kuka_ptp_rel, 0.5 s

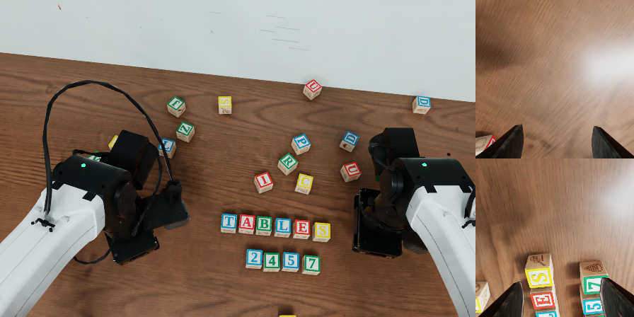R joints 7 108 87 -67 -1 100, 355 -206 110, 2 1 -100, -100 6 -2, 50. L joints -13 99 74 -64 1 46, 303 184 107, 1 -2 -100, -85 -53 0, 49. Camera 134 9 777, 46 3 -89, 11 -99 3

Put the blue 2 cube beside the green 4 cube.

R: GRIP(49.9)
L: PTP_REL {A1 2.45, A2 -0.42, A3 -0.39, A4 -0.63, A5 -0.48, A6 0.47}
L: GRIP(50.0)
